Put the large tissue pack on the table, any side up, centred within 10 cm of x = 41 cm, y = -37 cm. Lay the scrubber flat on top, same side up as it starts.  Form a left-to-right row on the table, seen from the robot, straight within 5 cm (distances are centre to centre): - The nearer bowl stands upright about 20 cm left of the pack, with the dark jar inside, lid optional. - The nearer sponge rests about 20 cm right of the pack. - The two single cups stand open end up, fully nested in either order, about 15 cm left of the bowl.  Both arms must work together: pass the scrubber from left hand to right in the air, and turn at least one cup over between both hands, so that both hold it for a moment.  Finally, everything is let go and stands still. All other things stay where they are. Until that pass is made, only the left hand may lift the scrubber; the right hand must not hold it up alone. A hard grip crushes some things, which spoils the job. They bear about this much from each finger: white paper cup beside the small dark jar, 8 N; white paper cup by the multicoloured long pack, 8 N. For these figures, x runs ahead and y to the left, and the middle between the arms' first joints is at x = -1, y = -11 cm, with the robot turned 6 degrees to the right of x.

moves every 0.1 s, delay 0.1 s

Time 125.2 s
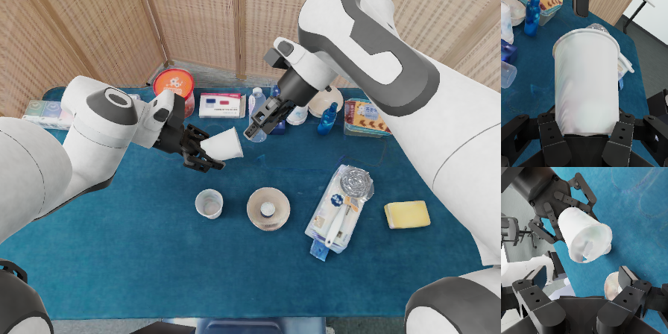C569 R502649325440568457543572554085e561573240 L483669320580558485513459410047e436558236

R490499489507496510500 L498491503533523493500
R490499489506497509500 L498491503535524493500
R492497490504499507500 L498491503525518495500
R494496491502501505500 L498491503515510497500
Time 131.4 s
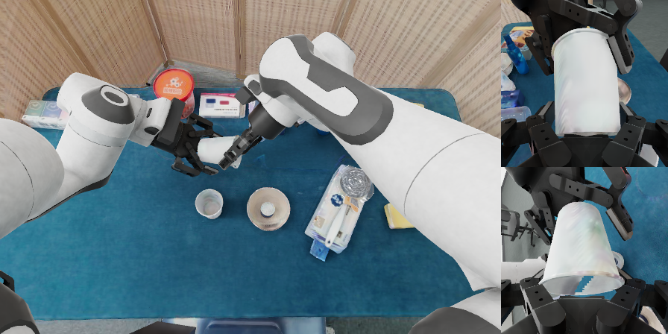C569 R487661314437565459533571562065e558569236 L482667320580558486482501402078e435557235

L500500502
L500500502
L500500502
L500500502
L500500502
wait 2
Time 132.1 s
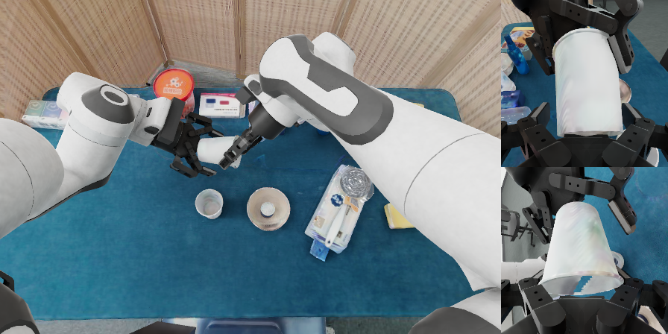C569 R487661314437565459533571562065e558569236 L482666320580558486482501402085e435557235

hold
L492496502
L484490504
R504499500499500499500 L471483505
R507498499498501499500 L462478506
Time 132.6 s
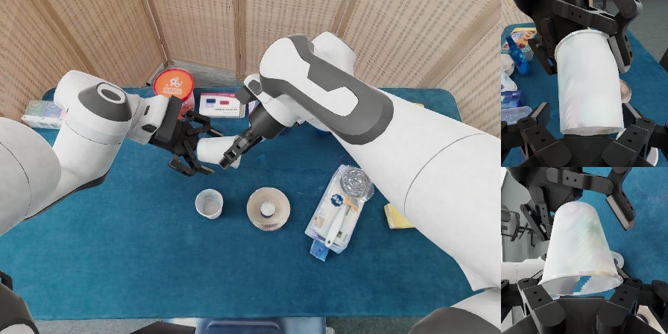C569 R487661314437565459533571562065e558569236 L480665321581557485482501402085e434557235

R509498499497502498500 L456475506
R509498498498502498500 L465479503
R508497496496504495500 L465481500
R507496492494506492500 L464484498
